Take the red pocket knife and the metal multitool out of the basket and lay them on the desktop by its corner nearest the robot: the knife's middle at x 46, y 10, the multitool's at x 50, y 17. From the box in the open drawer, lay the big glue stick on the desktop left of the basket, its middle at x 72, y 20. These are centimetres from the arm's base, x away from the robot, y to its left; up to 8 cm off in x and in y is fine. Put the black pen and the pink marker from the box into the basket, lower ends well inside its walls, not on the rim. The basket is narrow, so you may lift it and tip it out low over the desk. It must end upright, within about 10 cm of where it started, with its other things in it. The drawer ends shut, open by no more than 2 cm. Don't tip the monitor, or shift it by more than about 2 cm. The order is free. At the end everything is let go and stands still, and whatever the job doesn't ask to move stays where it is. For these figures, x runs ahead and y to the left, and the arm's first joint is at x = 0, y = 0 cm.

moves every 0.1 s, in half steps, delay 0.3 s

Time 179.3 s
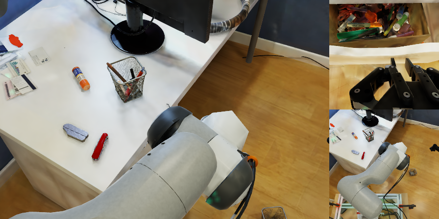C551 R520798408454583530553499585027e519643340

R425494535510496520500
R431494529509496516500
R439494527506496515500
R442494523506496513500e474508518
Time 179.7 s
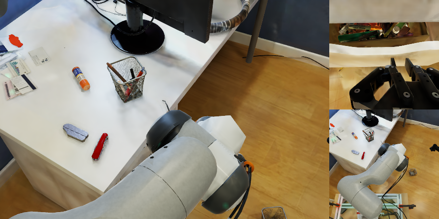C551 R510798414447578534553499585027e518647340

R444494523505496511500e470506519
R451494517505494509500
R454496514502492508500
R455496511502492506500
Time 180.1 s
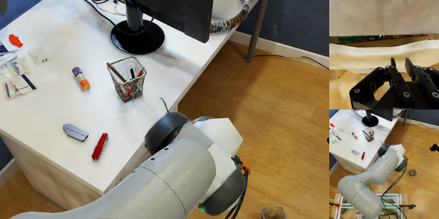C551 R505798417444574537554499584027e517649340

R457498511502494506500
R462498507502494506500
R461498508502494506500
R459498508502494508500
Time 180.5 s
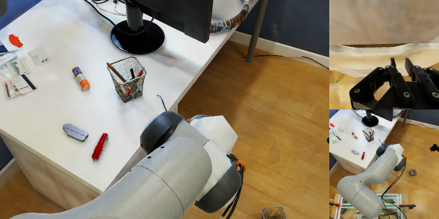C551 R502798420444573538554498584027e515649341

R459498508502494508500
R461498508502494508500e474502518
R462498505502496506500e474500518
R466498504502494506500
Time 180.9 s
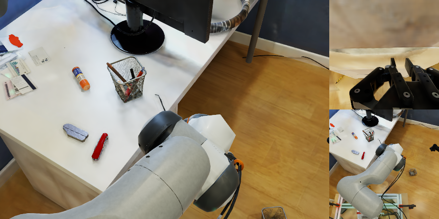C551 R500798421443573538554498584027e514649342

R469496501499494504500
R473496500500492506500
R472496498500492506500
R472496498500494506500
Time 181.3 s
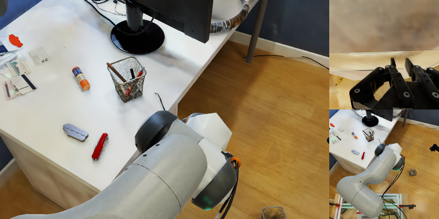C551 R499798422443573538554498584027e513650342

R472496498500494506500
R472496498500494506500
R472496498500494506500
R472496498500494506500
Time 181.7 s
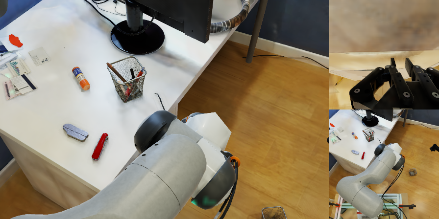C551 R499798422443573538554498584027e512650343

R472496498500494506500
R472496498499494504500
R472496498501494504500
R472496498501494504500
R472496498501494504500
R472496498499496504500
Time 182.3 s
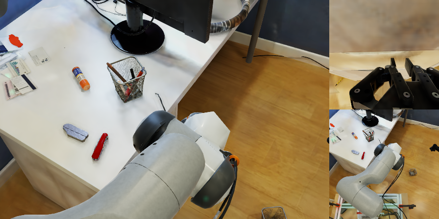C551 R499798422442572538554499584027e512650343

R492496486496496499540
R510496476494496493540
R528496467490496488540
R542496458487496485531
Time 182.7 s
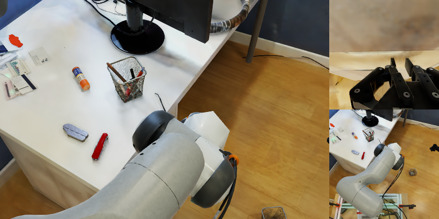C551 R499798422442572538553498585028e512650343

R549492456487498483522
R548490458487500483513
R541490463487500485500
R531490466488500487500
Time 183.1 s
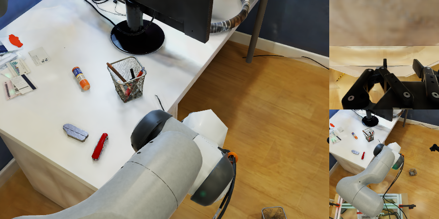C551 R501799420444575536552498585062e511649344

R526492467490500488500
R524492468490500488500
R526494467490500488500e491466513
R528492467490500488500
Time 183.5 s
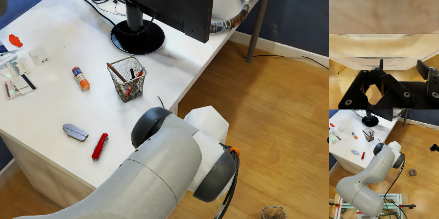C551 R506799417447578534552498586071e512647344

R526492469490500488500
R520490475491500490500
R516490476493500492500
R513490480494500493500
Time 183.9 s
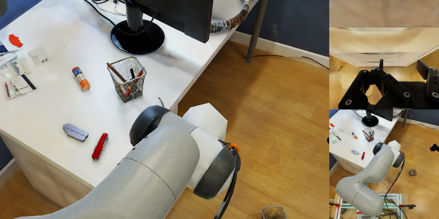C551 R508799415449580532552498585071e511646345

R512490478494500493500
R513490480494500493500
R513490480494500493500
R511490480494500493500
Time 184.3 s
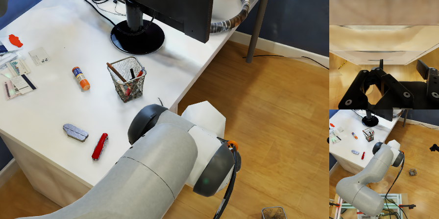C551 R509799415450581531552498586071e511645345

R511490480494500493500
R511492480494500493500
R510492478494500493500
R511492480494500493500
R511492480494502493500
R511492480494502493500
R511492480494502493500
R511490480494500493500
R511490480494500493500
R509490483494500495500
R507492483494500495500
R506494484495500497500
R504496484
R504496484
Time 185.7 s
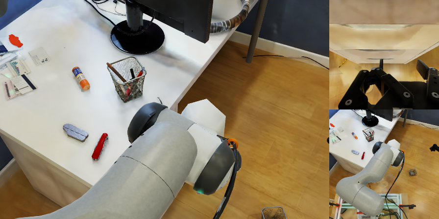C551 R510798414451582531551498586071e511644346

R504496484
R504496484
R504496486
R505496488
R502496493
R502498493
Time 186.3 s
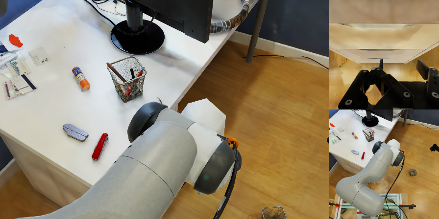C551 R510798413451582530551499586071e511644346

R501498496
R501498496
hold
hold
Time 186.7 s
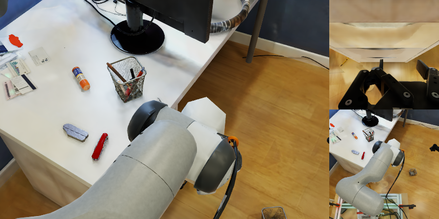C551 R511798413452582530551499586071e511643346

hold
hold
hold
hold
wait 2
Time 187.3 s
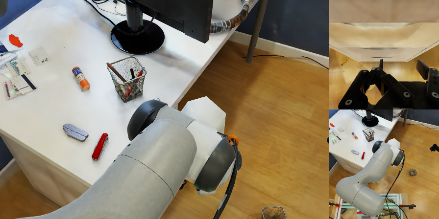C551 R511798412452583529552500586071e511642346

hold
hold
hold
hold
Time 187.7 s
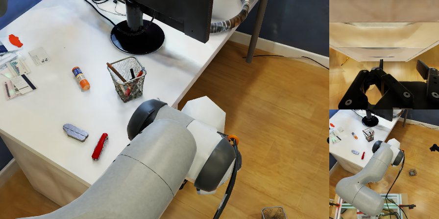C551 R511798412452583529552500586071e511642346

hold
hold
hold
hold
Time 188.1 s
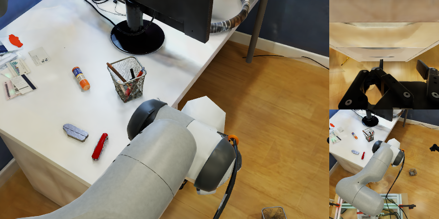C551 R511798412452583529552500586071e511642346

done
